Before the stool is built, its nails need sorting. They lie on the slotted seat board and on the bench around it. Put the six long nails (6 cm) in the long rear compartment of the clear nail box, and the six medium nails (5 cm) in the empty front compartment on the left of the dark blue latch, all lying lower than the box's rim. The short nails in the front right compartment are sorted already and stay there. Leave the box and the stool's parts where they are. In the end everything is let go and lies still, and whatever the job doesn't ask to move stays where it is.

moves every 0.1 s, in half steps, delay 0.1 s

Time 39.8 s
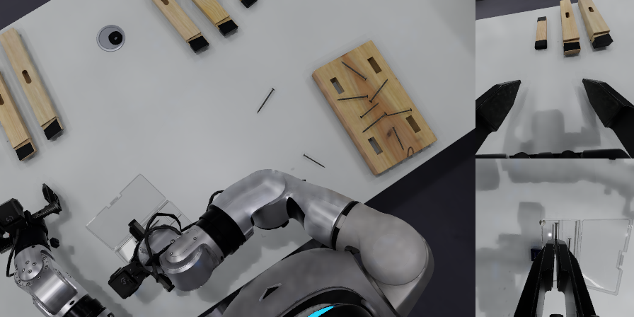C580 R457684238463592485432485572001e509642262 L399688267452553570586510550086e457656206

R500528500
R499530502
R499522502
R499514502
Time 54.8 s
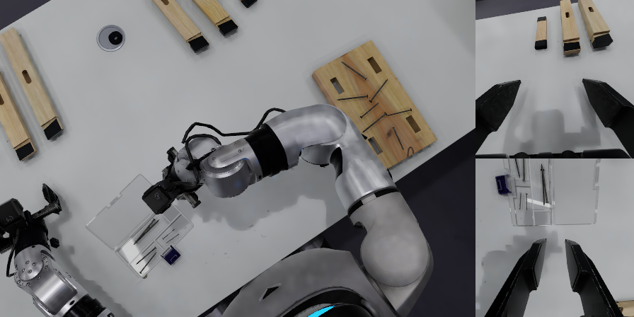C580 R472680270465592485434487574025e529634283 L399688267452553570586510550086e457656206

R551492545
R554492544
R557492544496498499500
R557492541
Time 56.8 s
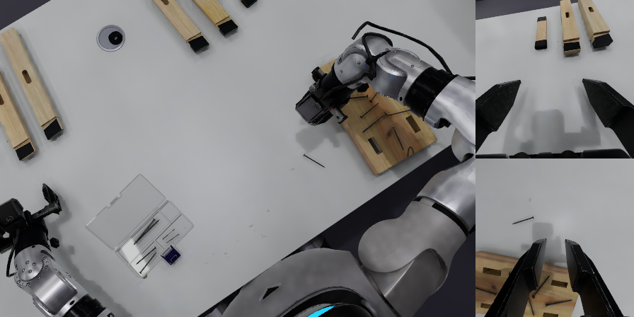C580 R533680301470593477436498577025e573619278 L399688267452553570586510550086e457656206

R581498512497506500500
R585500510497506498500
R586500508497506498500
R560498506498506499500
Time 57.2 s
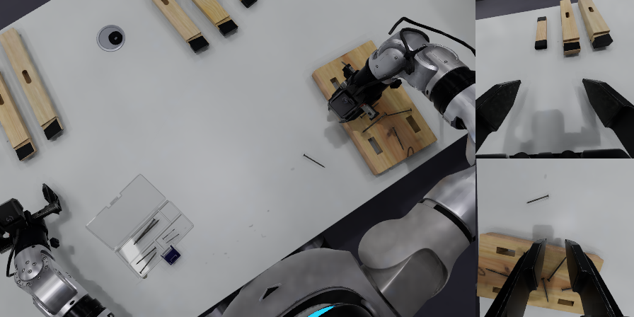C580 R546681302470592475436500577025e576618275 L399688267452553570586510550086e457656206

R556496504
R556498501500506497500
R562500503500506497500
R544496505500506497500
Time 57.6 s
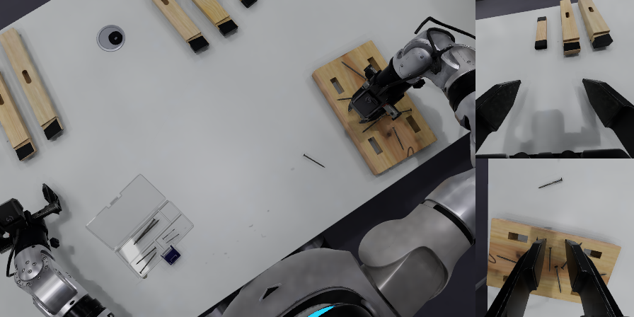C580 R555681301470592474437501577025e577618274 L399688267452553570586510550086e457656206

R538498503501506498500
R534500500500506497500
R537500500500506497500
R533498502500508497500
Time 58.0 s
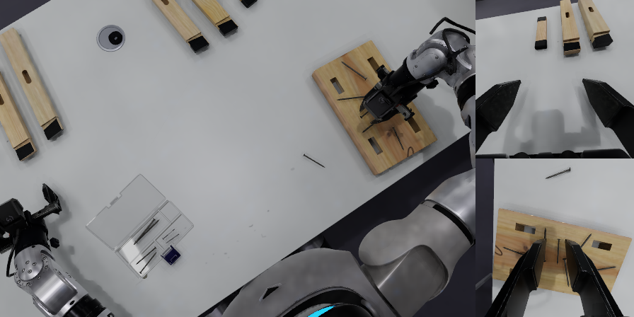C580 R559682301470592474437501577025e577619274 L399688267452553570586510550086e457656206

R532500501500506497500
R530500502500506497500
R532500501500506497500
R532498501501508496500
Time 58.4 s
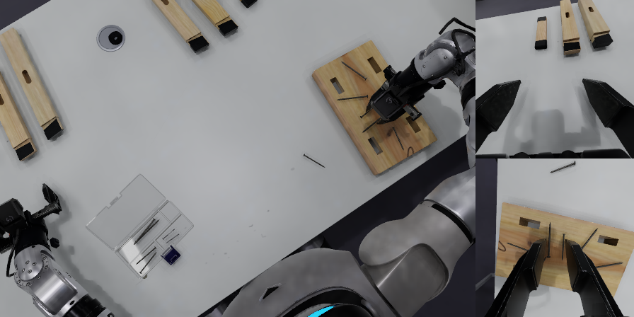C580 R562682301470592474437502578025e577621274 L399688267452553570586510550086e457656206

R524498500501506496500
R519498501501506496500
R518496503501506496500
R518496503500506497500
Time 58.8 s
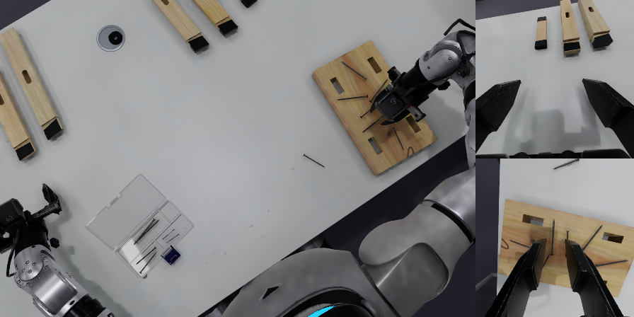C580 R564682301470592474437502578025e578621274 L399688267452553570586510550086e457656206

R518496503500506497500
R515496503502506497500
R512498501
R506500499
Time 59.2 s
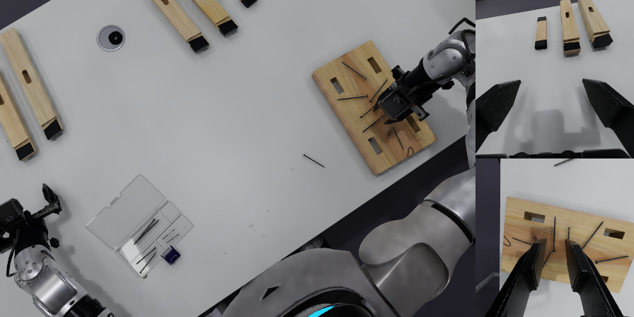C580 R565682301471592475438502579025e578621274 L399688267452553570586510550086e457656206

R506500499
R504500501
hold
hold
hold
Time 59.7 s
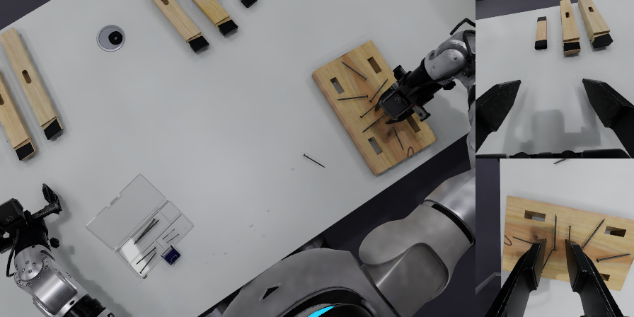C580 R566682301471592475439502579025e578621274 L399688267452553570586510550086e457656206

hold
R494514491498500499494
R487528483498500499494
R489530485498500499491
R495526494500500500494
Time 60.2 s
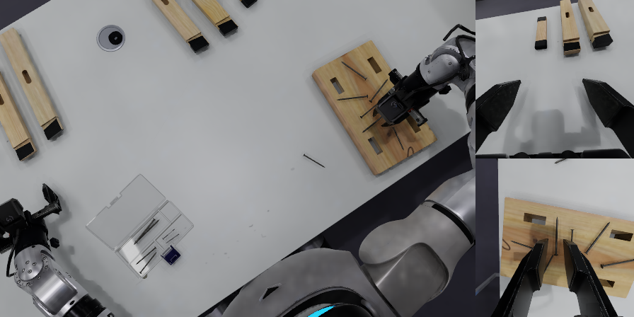C580 R565685300472592475439503579019e578621273 L399688267452553570586510550086e457656206

R498522499
R498522499
R501512498500500500495
R500510500500500500495
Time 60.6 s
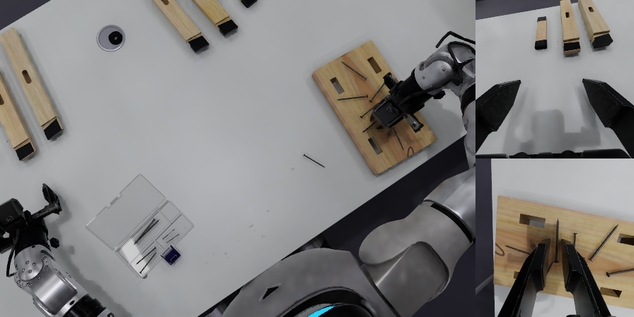C580 R565687299471592475438502579014e578622274 L399688267452553570586510550086e457656206

R498510499497502500493
R497510498497502500494
R496510499499504502495
R494510498
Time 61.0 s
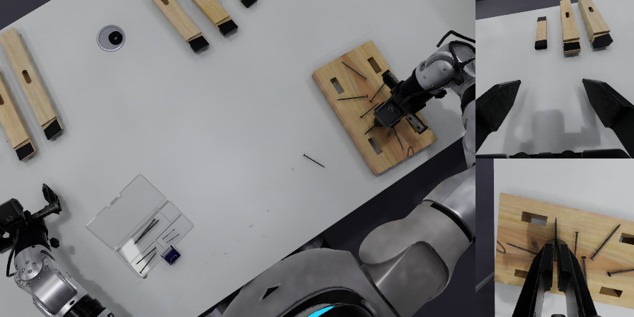C580 R565687299472593474438503578002e578623274 L399688267452553570586510550086e457656206

R494510498
R494510498
R494510498
R478470496497502500504
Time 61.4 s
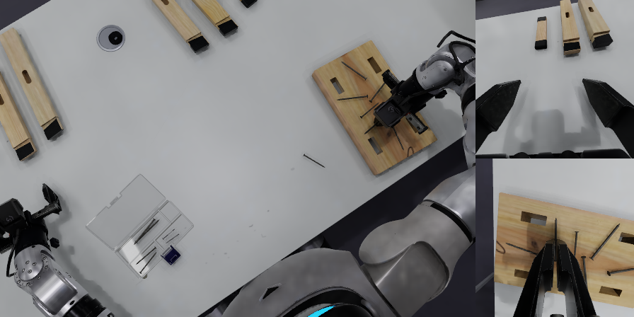C580 R565687299472593475438502578002e578622273 L399688267452553570586510550086e457656206

R464430496
R461440492
R475474494
R484498498
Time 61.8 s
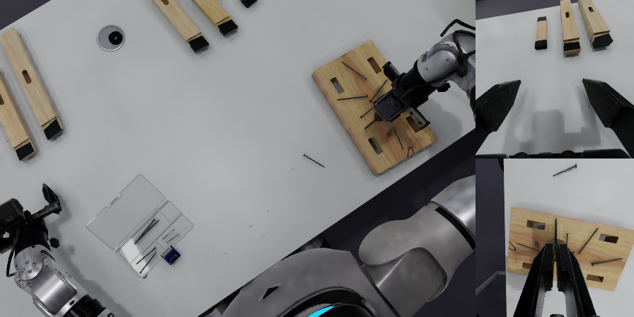C580 R562679299473593475439504579002e579615272 L399688267452553570586510550086e457656206

R490498503
R490498503
R490496503
R493498503
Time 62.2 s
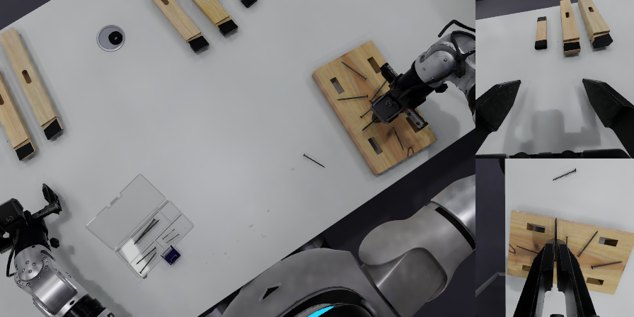C580 R562679299472593474439504579002e579615272 L399688267452553570586510550086e457656206

R494498501
hold
hold
hold
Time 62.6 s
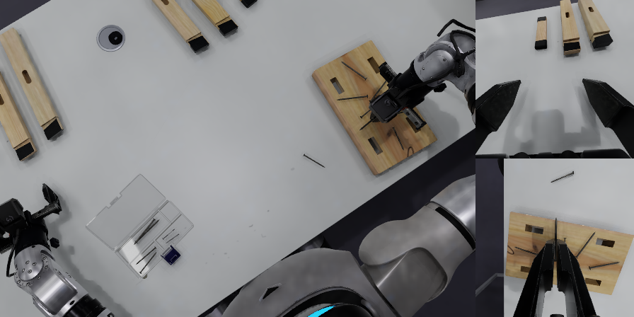C580 R561679299471592474439503579002e579615272 L399688267452553570586510550086e457656206

hold
R472498502
R442496505503498502500
R426494503
R426496500
R424496499503498500500
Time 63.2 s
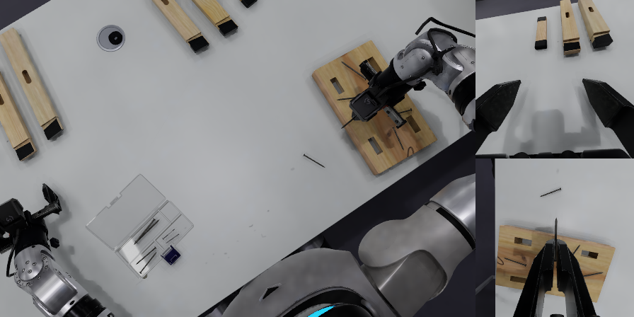C580 R551678300470592475438501579002e578614273 L399688267452553570586510550086e457656206

R422498495
R420498494503498500500
R421498492504498501500
R423498491
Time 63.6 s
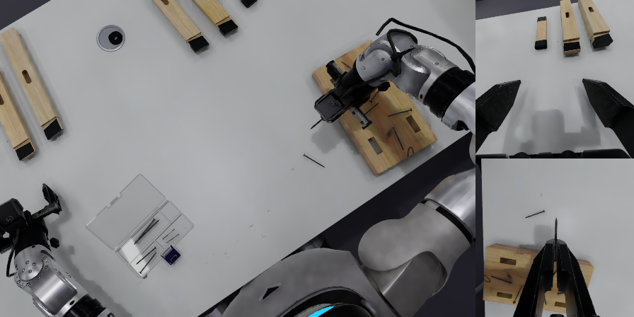C580 R536677299469592476438500578002e575616276 L399688267452553570586510550086e457656206

R421496490504498501500
R421496487504496501500
R422496485507496500500
R423498484507498500500
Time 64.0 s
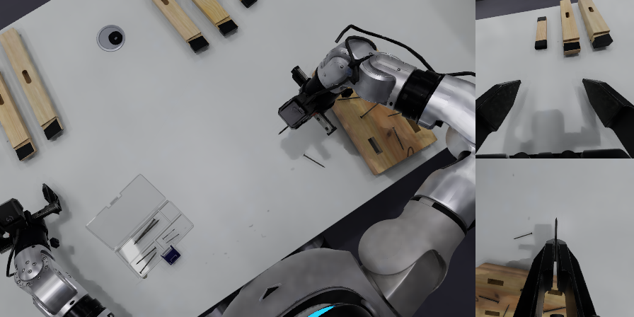C580 R522677297469592476436498577002e571619280 L399688267452553570586510550086e457656206

R425498480506498502500
R426500476
R427500474506498499500
R427500472507498500500
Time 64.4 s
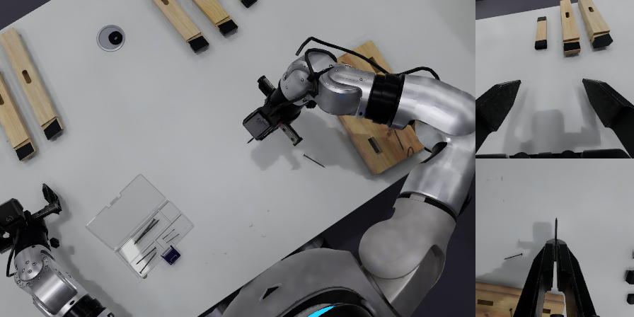C580 R508676292468592477436496576002e563623284 L399688267452553570586510550086e457656206

R430500471507498500500e445528514
R430500467506496502500e442528512
R429494468509498504500
R430492467509498504500
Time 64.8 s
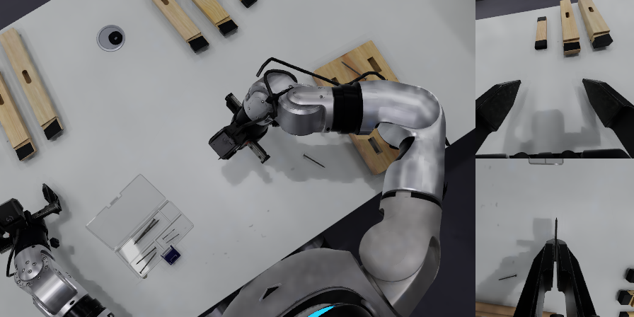C580 R495677285468592477434496575002e553628286 L399688267452553570586510550086e457656206

R430496464509498504500
R433500459508496503500
R435500457508498503500
R437500457509498504500
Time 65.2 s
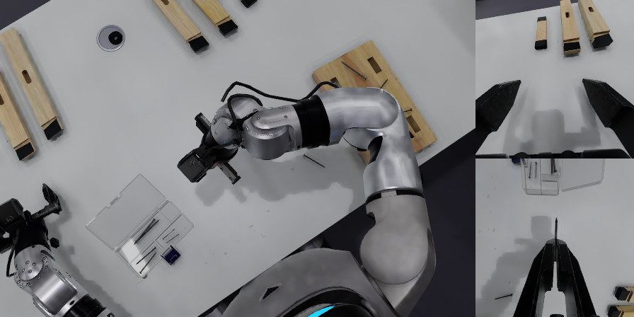C580 R483677277467592478433493574002e541631286 L399688267452553570586510550086e457656206

R437500457509500504500
R439500455509500504500
R440500454509500504500
R441500452509498504500
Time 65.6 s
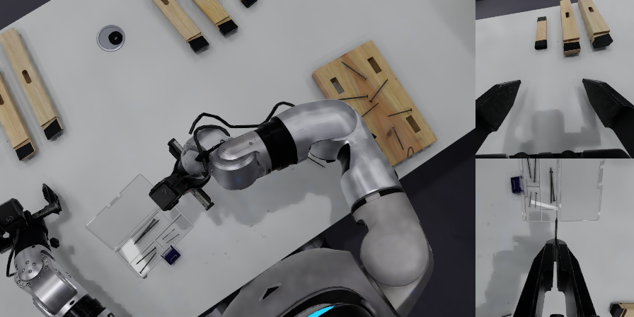C580 R473678267466592480432491573002e529634283 L399688267452553570586510550086e457656206

R442500450509498504500
R462498470508500503500
R468502476506500505500
R467502474508498506500
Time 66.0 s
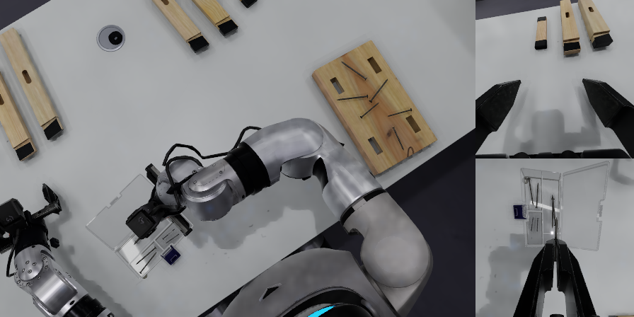C580 R465679259466592481432490572002e519635278 L399688267452553570586510550086e457656206

R463504463507496507500
R475500480506498505500
R479504488506498505500
R482508487506498505500
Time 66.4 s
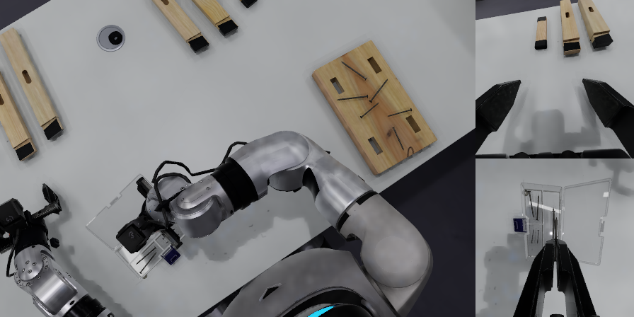C580 R461681254466592482432488572002e515637274 L399688267452553570586510550086e457656206

R480508483505496506500
R482506484504496505500
R483504485504496505500
R485504487505496504500
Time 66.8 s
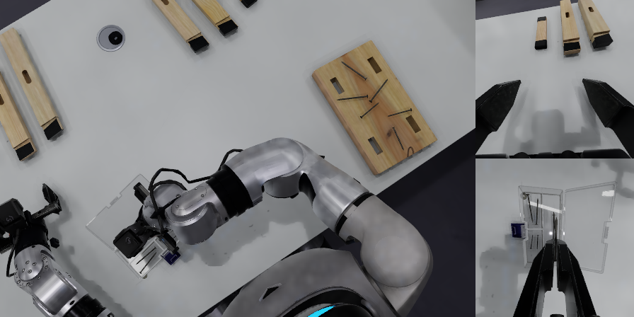C580 R459683252465592483432487572002e514638272 L399688267452553570586510550086e457656206

R485506484504496505500
R485504487504496505500
R487500491504496505500
R490496493504496505500
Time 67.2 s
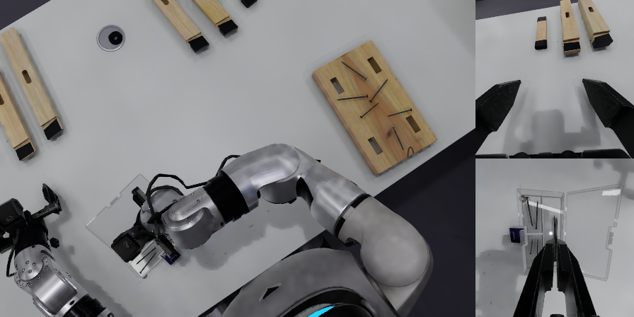C580 R458685251465592483432487572002e513639270 L399688267452553570586510550086e457656206

R490494493504496505500
R491494491504494505500
R491494491504494505500
R493494493504494505500
R495494494502496504500
